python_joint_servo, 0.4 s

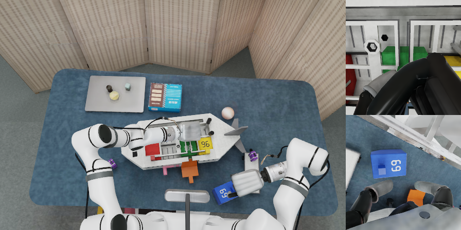R joints 62 -71 -45 -69 -137 107 -17, 160 -202 200, -12 23 -97, -42 87 26, 34, tips 3 96 124, -7 127 146, -14 80 85, -30 80 74, -46 82 67. L joints -83 -77 0 -87 87 30 22, 392 -13 152, 0 5 -100, 15 -99 -5, 18, tips 7 99 118, 27 115 142, 22 86 74, 40 82 70, 57 84 61. Camera -16 50 1337, 40 0 -92, 3 -100 1
right.servo_j([1.086, -1.234, -0.788, -1.200, -2.388, 1.870, -0.294])
right.gripper.move(0.034)
right.move_thumb(0.003, 0.096, 0.124)
right.move_index(-0.007, 0.127, 0.146)
right.move_middle(-0.014, 0.080, 0.085)
right.move_ring(-0.030, 0.080, 0.074)
right.move_little(-0.046, 0.082, 0.067)
left.servo_j([-1.443, -1.344, 0.005, -1.521, 1.527, 0.523, 0.378])
left.gripper.move(0.018)
left.move_thumb(0.007, 0.099, 0.118)
left.move_index(0.027, 0.115, 0.142)
left.move_middle(0.022, 0.086, 0.074)
left.move_ring(0.040, 0.082, 0.070)
left.move_little(0.057, 0.084, 0.061)

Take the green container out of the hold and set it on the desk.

right.gripper.move(0.040)
right.move_index(-0.008, 0.127, 0.146)
left.servo_j([-1.428, -1.335, -0.015, -1.595, 1.431, 0.514, 0.502])
left.gripper.move(0.000)
